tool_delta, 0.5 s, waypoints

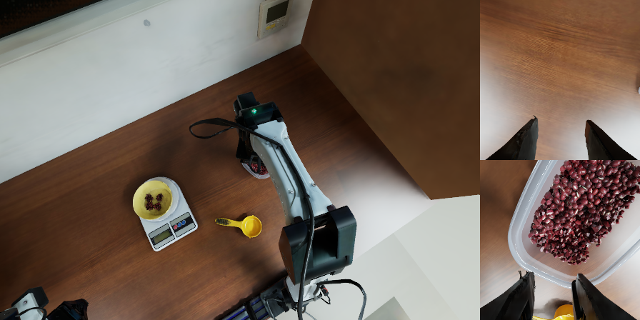R 43 613 196, 5 100 -2, 98 -5 -20, 28. L -383 558 -185, -23 94 23, 71 0 70, 41. Camera 726, 0 95 30, 100 0 0

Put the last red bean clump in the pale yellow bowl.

R522531507493500516501 L500500500500500500499
